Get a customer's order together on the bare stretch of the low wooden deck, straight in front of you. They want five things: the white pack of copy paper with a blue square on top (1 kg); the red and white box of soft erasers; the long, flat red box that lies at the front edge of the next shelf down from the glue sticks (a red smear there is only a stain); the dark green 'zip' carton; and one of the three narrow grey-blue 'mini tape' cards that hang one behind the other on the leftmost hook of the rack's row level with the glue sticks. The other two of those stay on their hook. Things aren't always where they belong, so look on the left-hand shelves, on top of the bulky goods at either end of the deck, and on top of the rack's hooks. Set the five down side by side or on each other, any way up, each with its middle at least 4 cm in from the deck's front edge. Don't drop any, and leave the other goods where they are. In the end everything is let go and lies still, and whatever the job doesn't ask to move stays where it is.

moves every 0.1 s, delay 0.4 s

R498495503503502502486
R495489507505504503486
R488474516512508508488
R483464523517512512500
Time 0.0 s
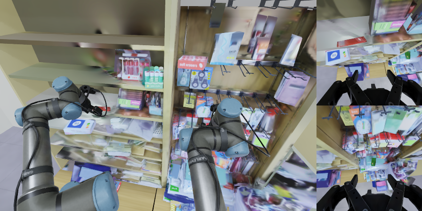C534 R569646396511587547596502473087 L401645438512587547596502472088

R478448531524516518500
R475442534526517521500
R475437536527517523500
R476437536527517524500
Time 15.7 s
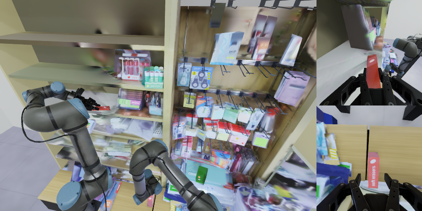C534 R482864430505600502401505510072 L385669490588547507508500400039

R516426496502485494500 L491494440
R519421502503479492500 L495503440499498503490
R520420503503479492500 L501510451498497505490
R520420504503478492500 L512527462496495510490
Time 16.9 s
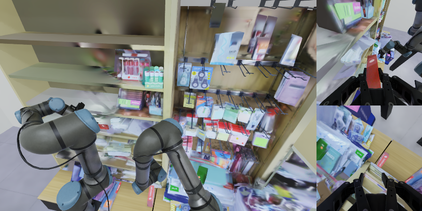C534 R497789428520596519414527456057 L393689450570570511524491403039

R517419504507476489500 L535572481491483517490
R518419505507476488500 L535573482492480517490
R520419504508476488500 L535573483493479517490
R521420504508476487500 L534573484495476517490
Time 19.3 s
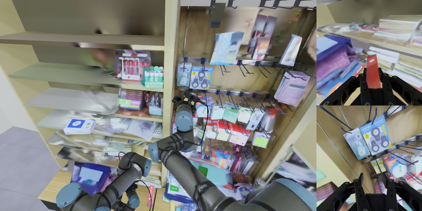C534 R538619453515519597593532480057 L427856442465552578592504539039

R502496533506493489500 L500532499
R501499514502498495500 L500513499
R502499507 L501506500
hold
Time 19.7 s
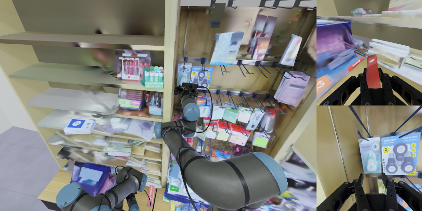C534 R539612476499502600600504501057 L425880442464548580591499542039

hold
hold
R500499506 L501508500
R500499512 L501516500
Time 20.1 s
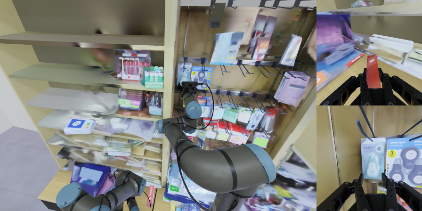C534 R539612480497500600600500503057 L425884442464548580591499542039

R500499520 L500523499
R500500524 L499525498
R500500522 L499519499
R500500517 L500513499
R500501509500499500460 L500505499500500500521
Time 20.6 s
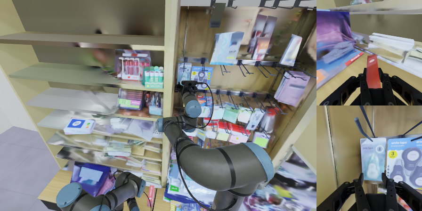C534 R539611483498500600600500502057 L425888442464548580591499542039

R500501505500499500460 L499503499500500500521
R500501501500500500460 L499500499500500500521
R500500501500500500460 L499500499500500500514
R500500501500500500460 L499493499
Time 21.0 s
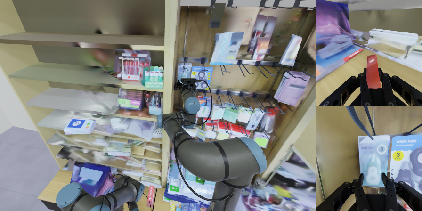C534 R539611490497500600600500503056 L425893442464548580591499542039

R500500501500500500460 L500485500
R500498500 L500469500
R500496499 L501458501
R498497494 L500461501
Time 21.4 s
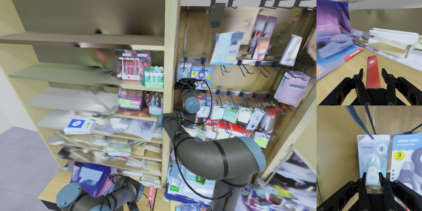C534 R539611490497500600600500503040 L425893442464548580591499542060

R497498489 L501471501
R495501480 L500487501
R495501474 L500494501
R494501469
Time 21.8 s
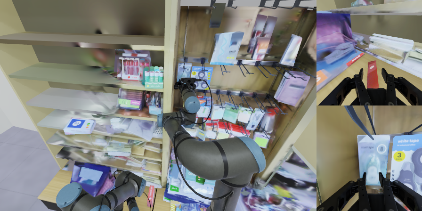C534 R539610490497500600600500503040 L425880442464548580591499542060

R494501469
R493502470
R493502470
R494502474
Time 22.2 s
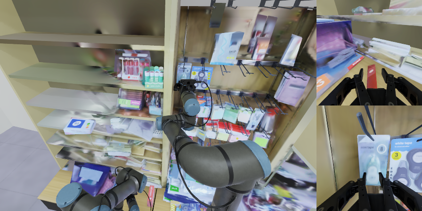C534 R537611481497500600600500503040 L425877442464548580591499542060

R495501477
R496499482
R496496483
R497495483
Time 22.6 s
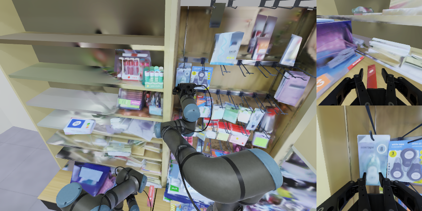C534 R535611471497500600600500503040 L425877442464548580591499542060

R497493482
R495494476
R493496472
R491493461
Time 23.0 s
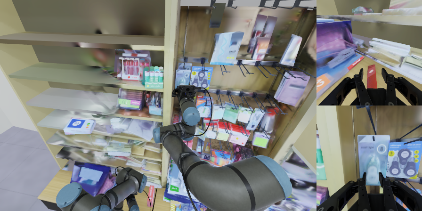C534 R534610464497500600600500503040 L425877442464548580591499542060

R491490455
R494492468
R497497486
hold
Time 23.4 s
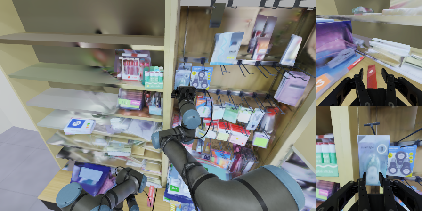C534 R532608455497500600600500503040 L425877442464548580591499542060

hold
hold
hold
R499502493 L500493500
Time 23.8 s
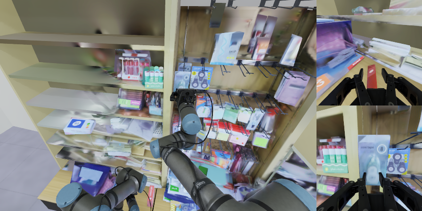C534 R530606447497500600600500503040 L425877442464548580591499542060

R498503486 L500486500
R497512481497499500490 L501466500499501502528
R498520482495498499490 L503452501499501503528
R498539478491496499490 L507436499495503509527
R498552474489494498490 L511431497492504514515
R497566469485493498490 L512424495489505520500
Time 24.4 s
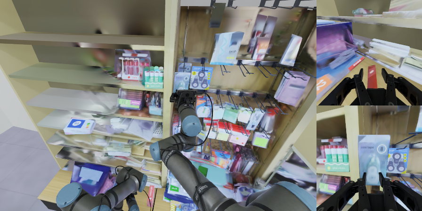C534 R529607443497501600600500503040 L425873441464548580591499542061

R496571467484492497490 L512422495490505521500
R493575468482492497490 L509420497491506521500
R490576470482492497490 L506420498491506520500
R486576475482493497490 L498420501491506520500
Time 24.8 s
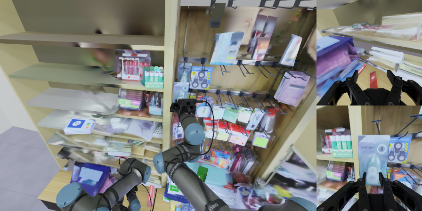C534 R529624434491514599600498510040 L427849440460549577591517537088

R482577478483493497490 L492420503491506519500
R477577483482492496490 L481423508490506518500
R475577484482492496490 L473425511490506516500
R473576487482492495490 L462432515489506514500
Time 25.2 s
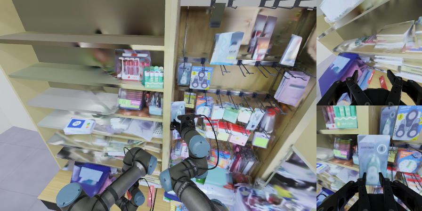C534 R526651423483536592598498519040 L429820439452547575586544527088

R471576487482492495490 L457436517489507512500
R470576489481493495490 L450442520491507511500
R469576488481493495490 L447444521492507511500
R469576489481494495490 L443447521495507511500
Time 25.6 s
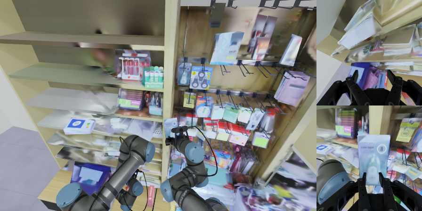C534 R517679417477556579596498529040 L420793442449546573576564513088

R468575489482494495490 L442447521496508512500
R468575491482496495490 L441449521499508513500
R467575491482497494490 L441450521499508514500
R468574493483498493490 L440451520501508516500
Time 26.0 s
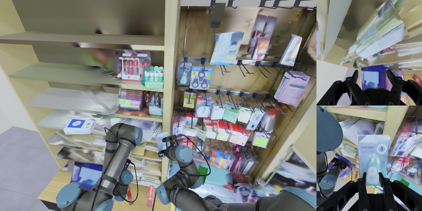C534 R506707413475575561593500538040 L401773450448547572566575499088

R467573495484499493490 L439451520502508517500
R469574497485500493490 L438452520505508520500
R469575499486501494490 L438452521505507520500
R471575501487502494490 L438454521506508522500
